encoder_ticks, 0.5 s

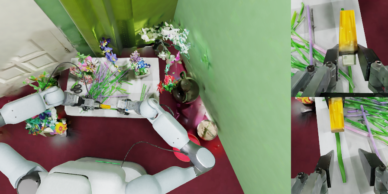R joints -14 35 -37 109 31 -33 -46, 391 -33 96, 4 65 -76, 100 -5 1, 37. L joints 146 33 -83 -106 -54 8 35, 383 69 89, -1 -67 -74, -100 2 0, 25. Camera 267 -216 1441, 15 2 -99, 11 -99 0
1888,2444,1631,3283,2406,1675,1520,37,3713,2422,1099,841,1435,2138,2442,25

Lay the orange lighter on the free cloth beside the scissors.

2306,2393,1151,3420,3037,1577,2203,37,3686,2312,1135,973,1501,1999,2608,10
